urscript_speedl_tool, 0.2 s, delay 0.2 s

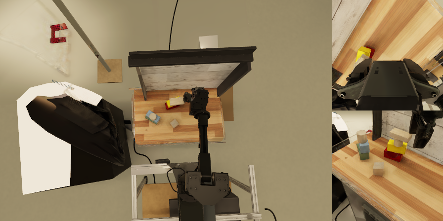R 101 780 143, -6 100 -4, 66 1 -75, 52. Camera 910, 0 99 16, 100 0 0

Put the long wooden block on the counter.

speedl(in_tool([-0.039, -0.060, -0.021, 0.08, 0.13, 0.66]), a=5)
rq_move(0)
